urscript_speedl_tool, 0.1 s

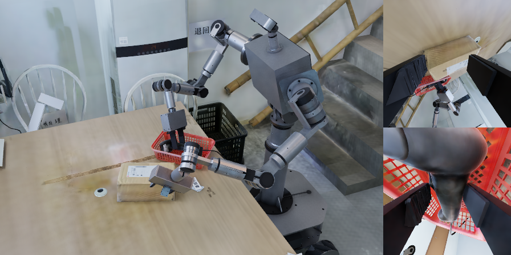R -61 1201 1608, 19 87 -46, 54 30 78, 51. L -116 1092 1192, -35 77 54, -90 -43 2, 65. Camera 1259, 0 56 83, 100 0 0

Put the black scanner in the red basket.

speedl(in_tool([0.000, 0.000, 0.000, 0.00, 0.00, 0.00]), a=5) # right
rq_move(113) # right
speedl(in_tool([0.000, 0.000, 0.000, 0.00, 0.00, 0.00]), a=5) # left
rq_move(23) # left
